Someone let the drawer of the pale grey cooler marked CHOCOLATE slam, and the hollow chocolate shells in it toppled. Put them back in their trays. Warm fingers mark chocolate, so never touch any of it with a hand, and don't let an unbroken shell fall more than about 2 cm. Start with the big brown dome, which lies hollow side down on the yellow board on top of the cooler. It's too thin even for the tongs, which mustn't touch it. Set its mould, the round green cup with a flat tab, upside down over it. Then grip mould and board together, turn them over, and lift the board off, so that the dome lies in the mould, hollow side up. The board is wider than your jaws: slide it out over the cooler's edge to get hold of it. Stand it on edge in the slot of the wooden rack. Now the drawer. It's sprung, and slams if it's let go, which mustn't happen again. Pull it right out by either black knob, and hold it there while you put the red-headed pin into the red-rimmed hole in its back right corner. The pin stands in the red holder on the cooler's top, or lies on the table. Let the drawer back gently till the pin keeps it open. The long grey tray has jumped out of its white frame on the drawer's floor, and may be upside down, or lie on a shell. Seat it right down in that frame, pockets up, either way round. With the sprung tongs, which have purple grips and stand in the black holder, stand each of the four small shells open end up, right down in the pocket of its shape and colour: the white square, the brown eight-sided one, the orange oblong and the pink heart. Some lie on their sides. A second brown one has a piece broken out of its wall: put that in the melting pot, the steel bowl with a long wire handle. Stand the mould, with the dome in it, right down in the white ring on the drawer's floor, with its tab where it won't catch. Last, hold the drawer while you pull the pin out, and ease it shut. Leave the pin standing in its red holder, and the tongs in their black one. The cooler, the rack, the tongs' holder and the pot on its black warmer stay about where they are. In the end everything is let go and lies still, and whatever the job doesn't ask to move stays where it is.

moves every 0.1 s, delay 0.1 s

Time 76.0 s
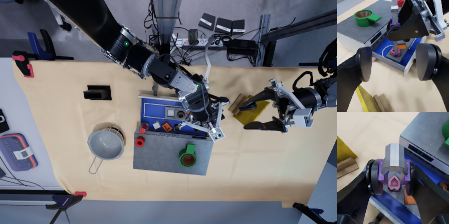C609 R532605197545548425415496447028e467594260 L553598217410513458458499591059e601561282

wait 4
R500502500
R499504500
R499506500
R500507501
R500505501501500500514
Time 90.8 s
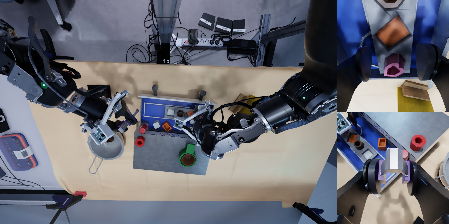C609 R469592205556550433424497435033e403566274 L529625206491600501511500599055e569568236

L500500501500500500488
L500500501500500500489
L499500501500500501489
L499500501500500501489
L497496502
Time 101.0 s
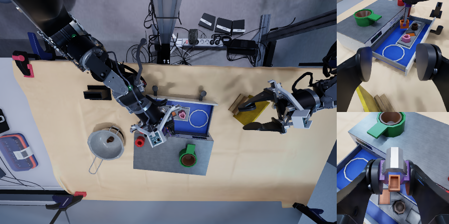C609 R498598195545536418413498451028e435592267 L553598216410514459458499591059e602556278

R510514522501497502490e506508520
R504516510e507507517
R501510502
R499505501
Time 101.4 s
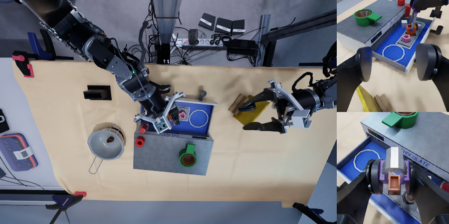C609 R500601202547537420415497448028e436594272 L553598216410514459458499591059e602556278

hold
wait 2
R500501500
R500504500499500499490
R499506501500500499506
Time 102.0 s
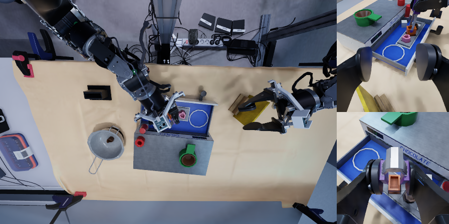C609 R500602202547536420414497448028e436594273 L553598216410514459458499591059e602556278

R498508501
R498507501500500499508
R498507501
R498506502
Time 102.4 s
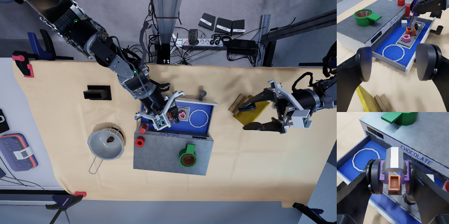C609 R500604202548534419414498449028e436594275 L553598216410514459458499591059e602556278

R499504501
R499503501
R499503501
R499503501
R499502501
R499502501
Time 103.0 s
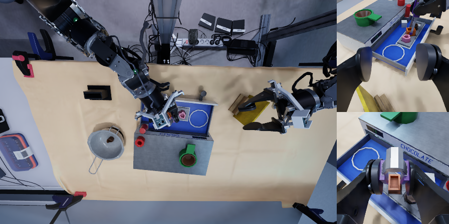C609 R500605202548535419414498449028e436594276 L553598216410514459458499591059e602556278

hold
hold
hold
hold
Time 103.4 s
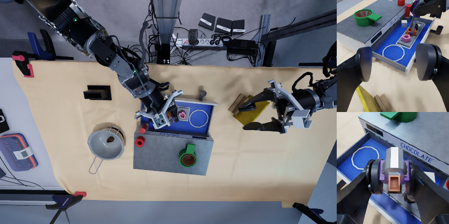C609 R500605202548535419414498449028e436594276 L553598216410514459458499591059e602556278

hold
hold
R501502497504500502500
R503503494508500505500
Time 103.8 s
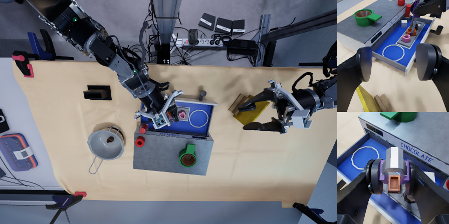C609 R500606202547537420414498449028e436594275 L553598216410514459458499591059e602556278

R504500491507500505500
R504499492507500504500
R503501494504500502500
R502502496
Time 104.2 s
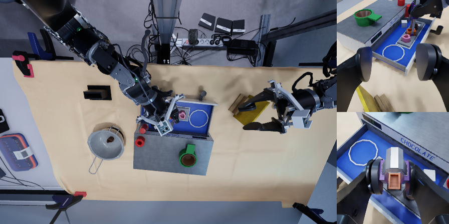C609 R500607200545547425415498448028e438594270 L553598216410514459458499591059e602556278

R501501499500501500514
hold
R501501500500500500496
R502500500499500500490
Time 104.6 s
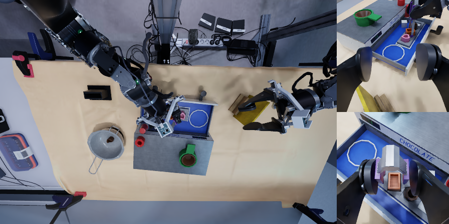C609 R500607200545548425415498448039e438594269 L553598216410514459458499591059e602556278

R502500500500500500495
hold
hold
hold
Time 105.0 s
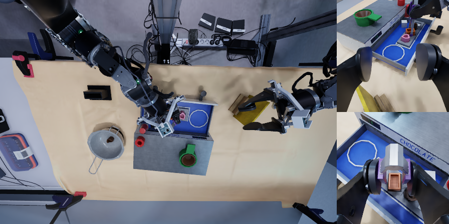C609 R501607200545548424415498448033e438594269 L553598216410514459458499591059e602556278

R500492500
R500483500
R495473500495500498500
R489464497488501495500
R475474498480504491500e481500531
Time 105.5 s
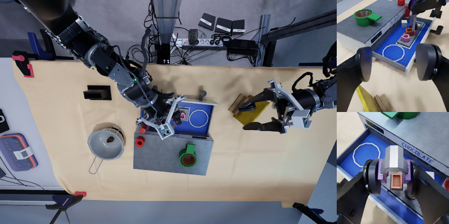C609 R501601200546545424415498448033e437593269 L553598216410514459458499591059e602556278

R465487500475505489500e476499549
R462509507478505490500
R463519506480505491500
R469523506484504493500
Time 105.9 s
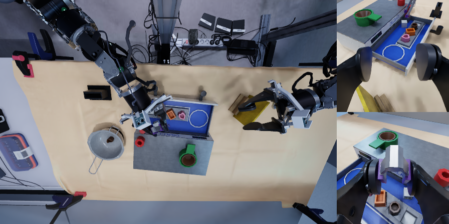C609 R490594200546506411411495454033e431593282 L553598216410514459458499591059e602556278

R474521504487503495500
R483515502491502496500
R487510500494502497500
R493503500497501498500
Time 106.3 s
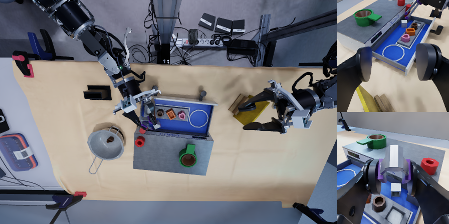C609 R481601201543487410410494458033e430592290 L553598216410514459458499591059e602556278

R497501500
hold
R499498499
R499498499
R499498499
hold
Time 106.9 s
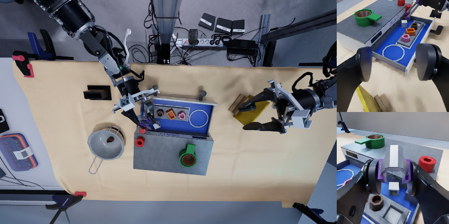C609 R480601201542485410409494458033e430593290 L553598216410514459458499591059e602556278

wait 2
R503506500501500497500
R506512499502499494500
R504514499502499496500
R502511499
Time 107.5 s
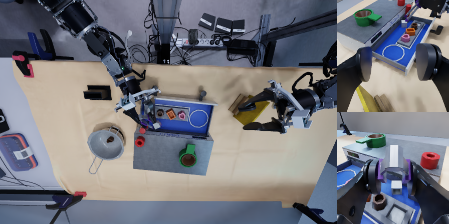C609 R481604201542484410409499458033e432593290 L553598216410514459458499591059e602556278

R501508499
R502508500
R502508500
R502507500
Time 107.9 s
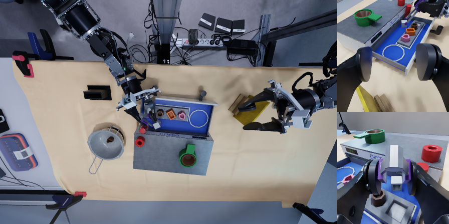C609 R481608201541484410409500458033e433594290 L553598216410514459458499591059e602556278

R502504500
R502501500
R502500500
R502500500
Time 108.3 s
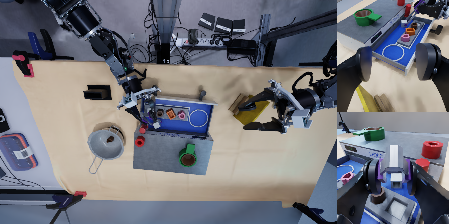C609 R481609201541485410409500458033e434594289 L553598216410514459458499591059e602556278

R502500500
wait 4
R503500499
R505500498
R504500499
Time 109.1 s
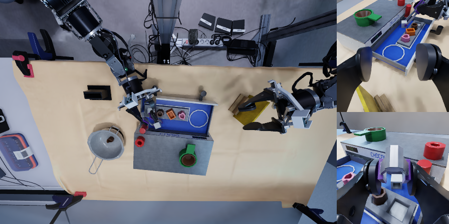C609 R482609201542484411409500458033e434594289 L553598216410514459458499591059e602556278

hold
hold
hold
R500502499500501502500
R500503498501501504500
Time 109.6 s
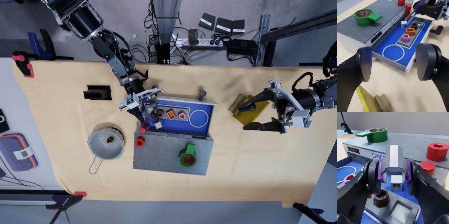C609 R483609201542484411410500457033e435595289 L553598216410514459458499591059e602556278

R500503498501501504500
R499503498501501504500
R499502499
hold
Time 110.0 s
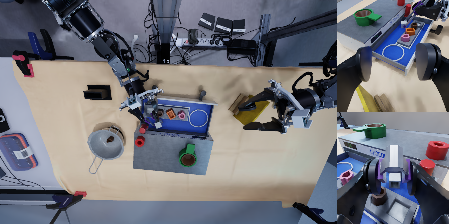C609 R483610200542487410409496458033e435595288 L553598216410514459458499591059e602556278

hold
hold
R499501500500501500485
R500501500500501500485
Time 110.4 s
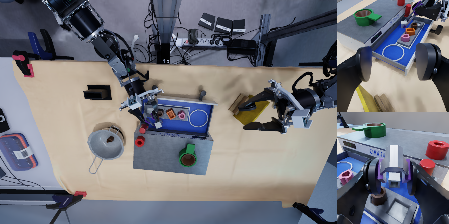C609 R483610200542488410409496459030e435595288 L553598216410514459458499591059e602556278

R500500500500500500491
R500499500500500500490
R500500500500500500490
R500496500
R500490500
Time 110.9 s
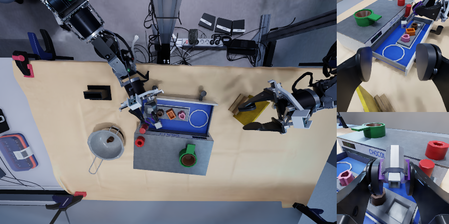C609 R483610200541488410409496459028e435594288 L553598216410514459458499591059e602556278

R500478500501499502490
R500470501503497505490
R501475502508493512490
R502485503512490518490
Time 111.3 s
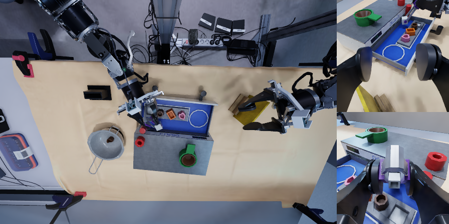C609 R484604200545497411411494456028e431593287 L553598216410514459458499591059e602556278

R502487502513488521490
R502486501513487522490
R503487500513487521490
R504487499513487521490
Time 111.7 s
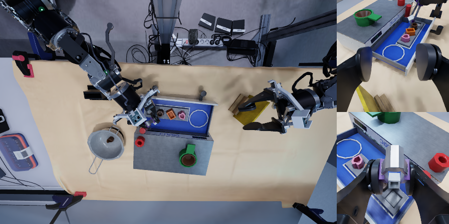C609 R485602202554532422423481439028e421587278 L553598216410514459458499591059e602556278

R506491498513486520490
R508493496512486519490
R510498496513486519490
R513500495513485518490
